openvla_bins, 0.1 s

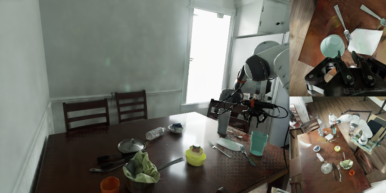R 714 190 1041, 0 98 19, -80 -11 59, 38. Camera 580, 3 -98 -22

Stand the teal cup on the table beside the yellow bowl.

128 134 129 128 128 128 110
